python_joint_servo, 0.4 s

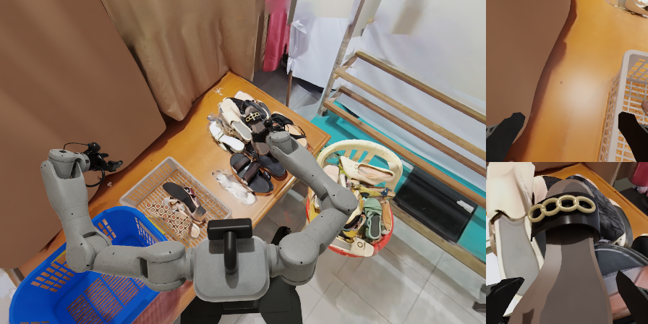R joints -27 -45 23 -88 87 39 -25, 641 -144 217, 73 26 -63, 31 -95 -2, 81. L joints 59 -17 -86 -70 -7 46 -83, 467 511 300, 51 -28 -81, -48 -88 -1, 82. Camera -119 -45 1349, 46 0 -89, -4 -100 -2
right.servo_j([-0.465, -0.781, 0.405, -1.528, 1.514, 0.675, -0.431])
right.gripper.move(0.081)
left.servo_j([1.031, -0.296, -1.501, -1.229, -0.116, 0.797, -1.444])
left.gripper.move(0.082)

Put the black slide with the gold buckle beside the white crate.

right.servo_j([-0.458, -0.842, 0.387, -1.432, 1.471, 0.654, -0.386])
right.gripper.move(0.082)
